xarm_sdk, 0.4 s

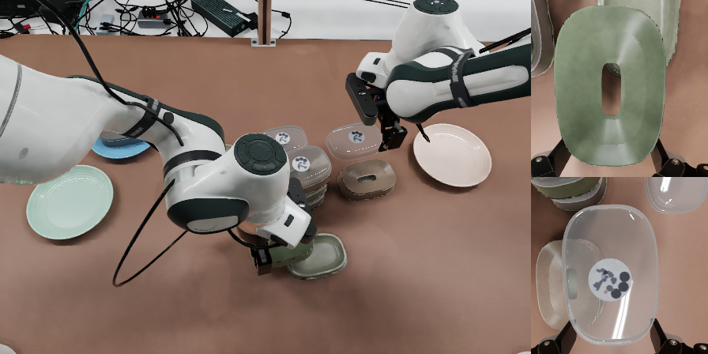R 539 -271 95, -1 1 -100, 96 27 0, 80. L 263 16 62, -1 2 -100, -97 -25 0, 83. Camera 0 0 802, 51 0 -86, 1 -100 1
right.set_servo_cartesian([539.1, -270.7, 94.9, -179.9, -0.8, 105.4])
right.set_gripper_position(766)
left.set_servo_cartesian([262.5, 15.6, 62.2, 179.8, 1.1, -75.8])
left.set_gripper_position(796)

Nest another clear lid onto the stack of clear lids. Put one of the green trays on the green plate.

right.set_servo_cartesian([593.4, -210.2, 80.3, -180.0, 0.0, 103.9])
right.set_gripper_position(675)
left.set_servo_cartesian([265.7, 104.8, 76.0, 179.8, 0.1, -76.3])
left.set_gripper_position(678)
